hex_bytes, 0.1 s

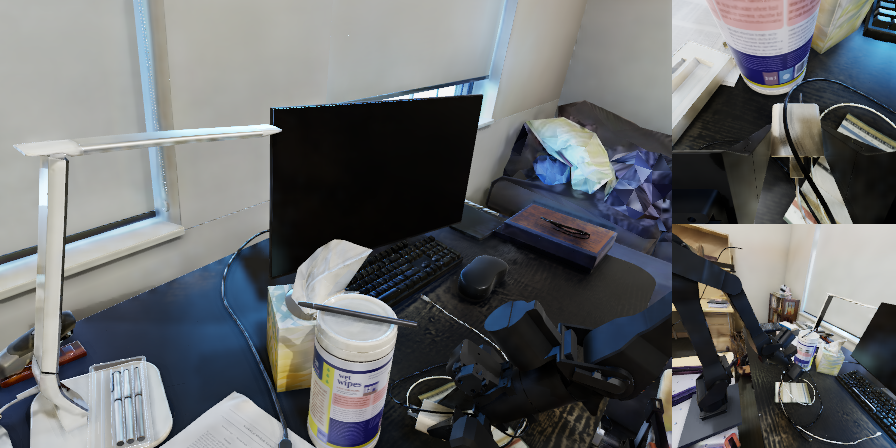R 188 529 470, -62 73 27, 39 0 92, 38. Camera 591, 4 45 89, 100 -8 0

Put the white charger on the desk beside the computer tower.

8528D18377807F187EFFF
